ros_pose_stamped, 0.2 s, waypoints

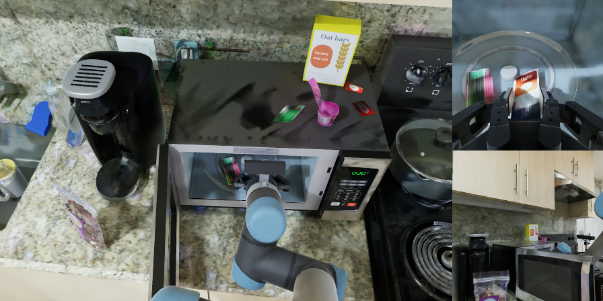R 666 -240 104, 76 -25 -61, -31 -95 0, 35. Camera 141 -5 920, 60 -16 -78, -26 -97 0
pose: {position: {x: 0.6662, y: -0.2404, z: 0.1035}, orientation: {x: 0.885, y: -0.141, z: 0.438, w: 0.070}}
gripper: {position: 0.0347}

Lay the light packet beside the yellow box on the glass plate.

pose: {position: {x: 0.6766, y: -0.2413, z: 0.0999}, orientation: {x: 0.884, y: -0.140, z: 0.440, w: 0.070}}
gripper: {position: 0.0000}
